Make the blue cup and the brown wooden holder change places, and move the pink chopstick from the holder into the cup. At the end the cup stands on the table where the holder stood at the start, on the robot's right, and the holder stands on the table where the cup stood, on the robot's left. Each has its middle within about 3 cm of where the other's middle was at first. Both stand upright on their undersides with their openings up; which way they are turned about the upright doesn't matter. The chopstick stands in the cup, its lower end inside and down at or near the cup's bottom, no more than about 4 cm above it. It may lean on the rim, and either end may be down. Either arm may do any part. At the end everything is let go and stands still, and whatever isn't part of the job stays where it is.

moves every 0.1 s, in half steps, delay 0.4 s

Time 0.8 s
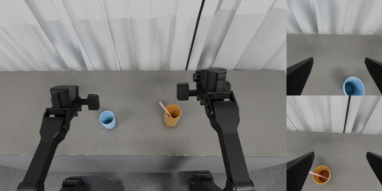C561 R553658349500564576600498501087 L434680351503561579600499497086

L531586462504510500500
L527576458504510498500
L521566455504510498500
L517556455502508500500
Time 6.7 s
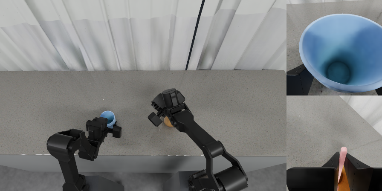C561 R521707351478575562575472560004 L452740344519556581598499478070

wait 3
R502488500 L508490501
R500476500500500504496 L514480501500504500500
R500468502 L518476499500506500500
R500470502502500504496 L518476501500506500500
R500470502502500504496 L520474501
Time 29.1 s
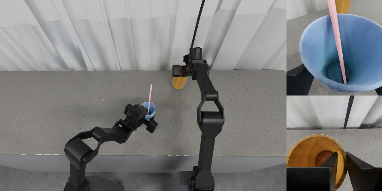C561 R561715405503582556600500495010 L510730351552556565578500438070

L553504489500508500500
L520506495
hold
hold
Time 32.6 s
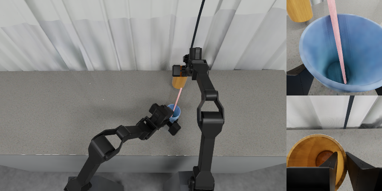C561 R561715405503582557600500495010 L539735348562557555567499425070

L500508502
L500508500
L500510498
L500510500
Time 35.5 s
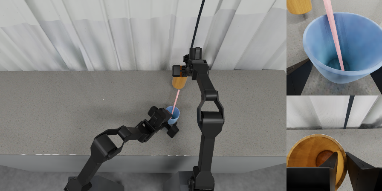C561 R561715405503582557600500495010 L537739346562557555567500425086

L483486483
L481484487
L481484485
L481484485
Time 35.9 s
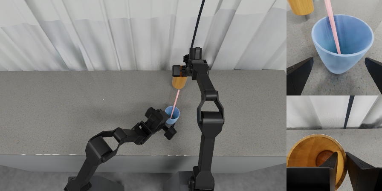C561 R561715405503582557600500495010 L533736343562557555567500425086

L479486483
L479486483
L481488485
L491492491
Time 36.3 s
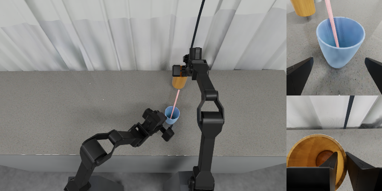C561 R561715405503582557600500495010 L530732340562557555567500425086

L498496498
hold
hold
hold
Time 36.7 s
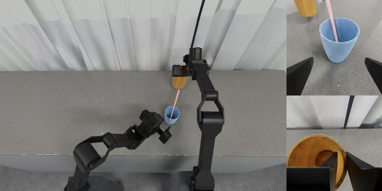C561 R561715405503582557600500495010 L526729337562556555567500425086

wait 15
L496496504
L481486521498494502500
L459472545498486502500
L436458566498478502500
L413444578498472502500
L388430585498468502500
L366420583498464502500
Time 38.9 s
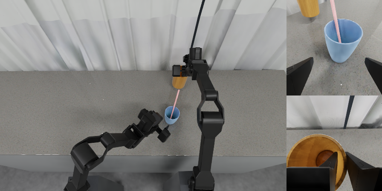C561 R561715405503582557600500495010 L524728339560557556569499427086

L345414576496462502500
L328406561496458502500
L311402542496456504500
L306400519494454504500
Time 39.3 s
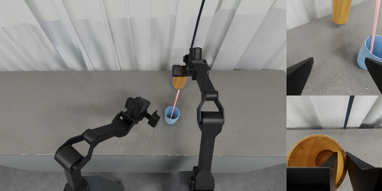C561 R561715405503582557600500495010 L505715355547559566582499442086

L304402493494454502500
L314408468494456500500
L325414446496458500500
L346424428496460502500
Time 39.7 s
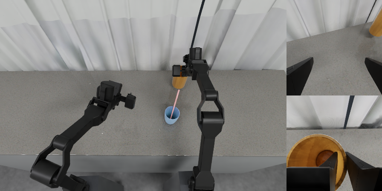C561 R561715405503582557600500495010 L469696367525562575595499469086

L369432419496462502500
L391442417496466500500
L411450418496470500500
L435462430498476500500
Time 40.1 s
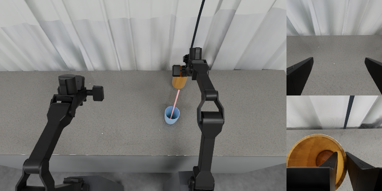C561 R561715405503582557600500495010 L432678360501564576600499499086

L457474447498484500500
L476486468498490500500
L491494487
L498498498
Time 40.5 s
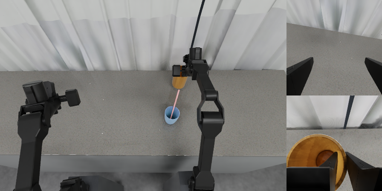C561 R561715405503582557600500495010 L411667344484566573598500522086

hold
hold
hold
hold
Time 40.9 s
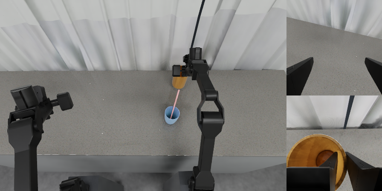C561 R561715405503582557600500495010 L407664338480567571596500527086

R480502501500498500491
R434502496500488500491
R369502487500476500491
R310504469500464500491
R267504446500454500491
R249506417500448500491
R245506387500444500491
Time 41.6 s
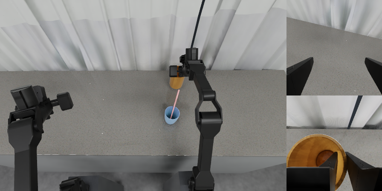C561 R553715404501582557600499500010 L407664339480567571596500528086

R253506361500444500491
R278508345500446500491
R314506343500450500491
R357506358500460500491
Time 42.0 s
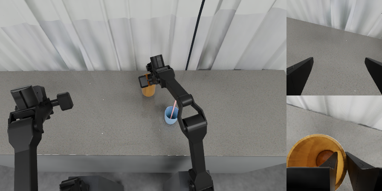C561 R507715392482582554595499532010 L407664339480567571596500528086

R397506385500470500491
R443504426500482500491
R480500471500492500491
hold
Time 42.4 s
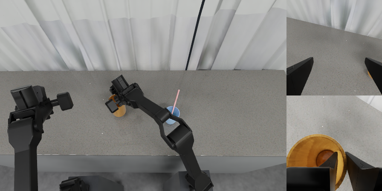C561 R464716362464582544577499564010 L407664339480567571596500528086

hold
hold
hold
hold
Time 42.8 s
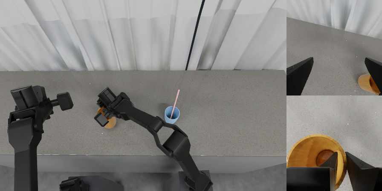C561 R454716350459582540569499573010 L407664339480567571596500528086

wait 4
R500506500
R500512502
R500516498
R498514500
R498512500
R500512500
R500510500
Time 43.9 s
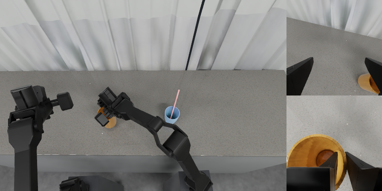C561 R454717350459582540569499573010 L407664339480567571596500528086

R502508500
R500508498
R502512500
R500512500
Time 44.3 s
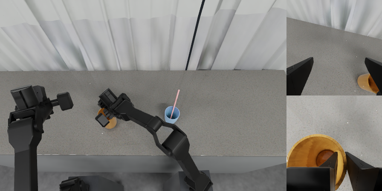C561 R454720350459582540569499573010 L407664339480567571596500528086

R500514498
R500512498
R502512500
R500512500
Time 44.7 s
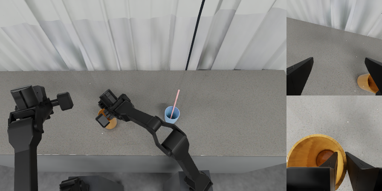C561 R454721350459582540569499573010 L407664339480567571596500528086

R500510498
R500504498
hold
R500504498
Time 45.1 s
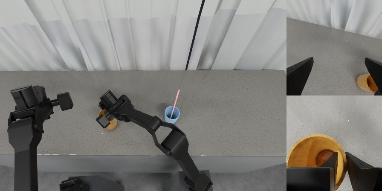C561 R454723350459582540569499573010 L407664339480567571596500528086

hold
hold
hold
hold
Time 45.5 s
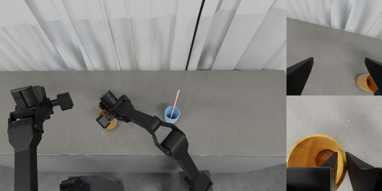C561 R454723350459582540569499573010 L407664339480567571596500528086

hold
R500502500500500500527
R500500502500500500527
R502502500500500500524
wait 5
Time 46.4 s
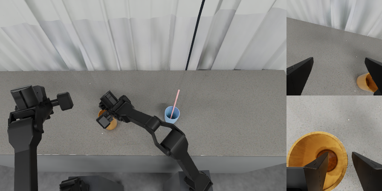C561 R454724350459582540569499573037 L407664339480567571596500528086

R502488498
R506476494
R509470493
R511474493
R511476493
R511472493
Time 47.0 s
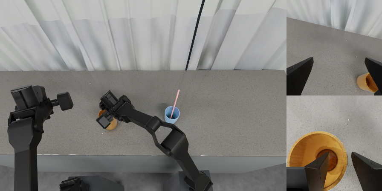C561 R455723350459582540569499573036 L407664339480567571596500528086

R509474491
R509474493
R506482494
R509482493500500500540
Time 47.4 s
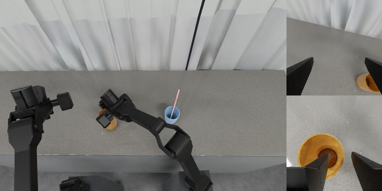C561 R456717348458582540569499573036 L407664339480567571596500528086

R513482489500500500540
R515478487500500500536
R515478489500500500515
R513478489
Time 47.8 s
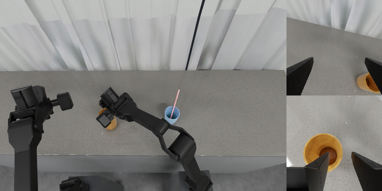C561 R458712347459582540569499573043 L407664339480567571596500528086

R515478487
R515478487
R513478487
R509484493
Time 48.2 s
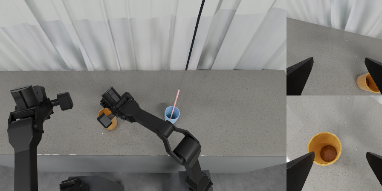C561 R460707345458581540569499573086 L407664339480567571596500528086

R504496496
hold
hold
hold
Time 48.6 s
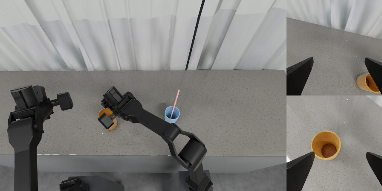C561 R462702343458581540569499573086 L407664339480567571596500528086

hold
hold
hold
hold
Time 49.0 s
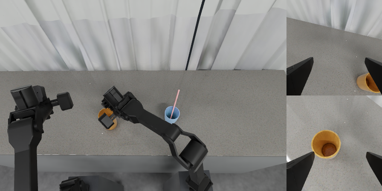C561 R463702342458582540569499573086 L407664339480567571596500528086

hold
hold
hold
hold
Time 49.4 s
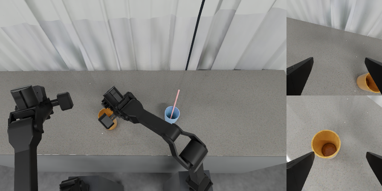C561 R463702342458582540569499573086 L407664339480567571596500528086

hold
hold
hold
hold
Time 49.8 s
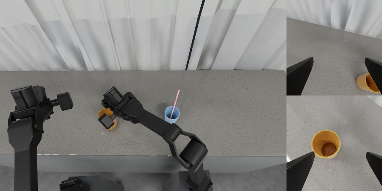C561 R463702342458582540569499573086 L407664339480567571596500528086

hold
hold
hold
hold
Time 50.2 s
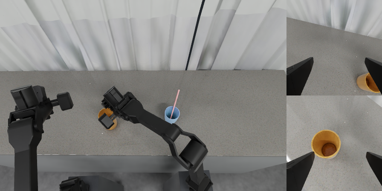C561 R463702342458582540569499573086 L407664339480567571596500528086

done
